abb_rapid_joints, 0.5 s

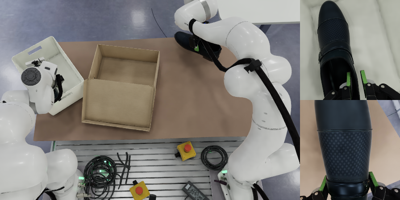R joints 9 34 10 -77 -16 95 -25, 632 -280 99, -23 -26 -94, 75 -66 0, 79. L joints 16 -26 -10 -166 4 164 -24, 426 473 81, 36 14 -92, 48 -87 6, 24. Camera -146 3 1177, 40 0 -92, -3 -100 -1
T_ROB_R: MoveAbsJ [8.6,34.2,9.7,-77.4,-15.6,94.9,-25.2], vmax, fine, tool0;
T_ROB_R: g_MoveTo 79.3;
T_ROB_L: MoveAbsJ [16.1,-26.0,-9.7,-165.8,4.3,164.1,-24.4], vmax, fine, tool0;
T_ROB_L: g_MoveTo 24.0;

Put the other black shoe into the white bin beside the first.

T_ROB_R: MoveAbsJ [11.5,28.4,9.4,-68.9,-9.3,78.7,-12.6], vmax, fine, tool0;
T_ROB_R: g_MoveTo 38.5;
T_ROB_L: MoveAbsJ [10.9,-43.4,-8.8,-156.7,0.9,137.1,-24.2], vmax, fine, tool0;
T_ROB_L: g_MoveTo 24.3;
